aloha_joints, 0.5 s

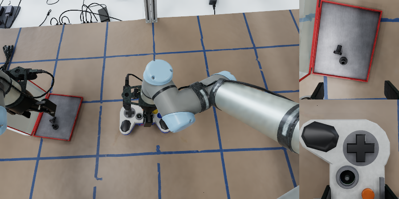R joints 115 -64 107 -138 -80 -65, 463 41 51, -1 20 -98, 100 1 -1, 74. L joints -68 -87 -122 -61 90 21, 441 405 152, 0 0 -100, 0 -100 0, 87. Camera 171 -12 823, 42 4 -91, -3 -100 -6
[-1.192, -1.525, -2.138, -1.059, 1.565, 0.366, 0.99, 2.012, -1.124, 1.871, -2.402, -1.404, -1.142, 0.85]

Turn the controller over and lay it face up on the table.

[-1.192, -1.525, -2.138, -1.059, 1.565, 0.366, 1.00, 2.015, -1.111, 1.874, -2.417, -1.408, -1.140, 0.39]
